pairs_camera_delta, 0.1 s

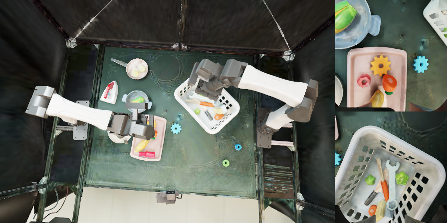R 201 -82 908, -20 12 97, 36 -92 19, 50. L -93 103 933, 35 -2 94, 94 5 -35, 64. Camera 1030, 0 -21 -98

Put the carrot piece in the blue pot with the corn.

R: position x=-5 y=-1 z=+3 rotation rx=-0.6 ry=+1.0 rz=-0.2 grip=+1 | L: position x=+5 y=+5 z=+5 rotation rx=-0.9 ry=-0.8 rz=-0.8 grip=-1
